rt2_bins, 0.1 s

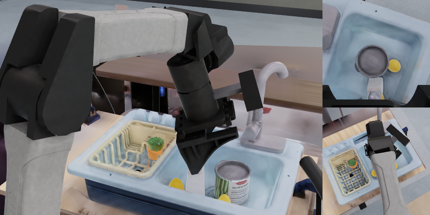R 353 -106 108, 16 -29 -94, -94 -34 -5, 48. Camera -241 -310 520, 82 37 -44, 41 -91 0

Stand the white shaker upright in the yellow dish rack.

0 128 128 125 129 130 128 90
